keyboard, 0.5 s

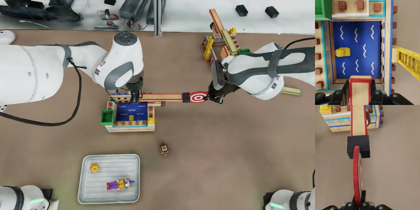R 223 766 430, -48 88 2, 4 0 100, 5. L -89 767 429, 1 100 0, -2 0 100, 32. Camera 904, 0 89 45, 100 -1 0

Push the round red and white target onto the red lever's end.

R> a5 x5 L> x32
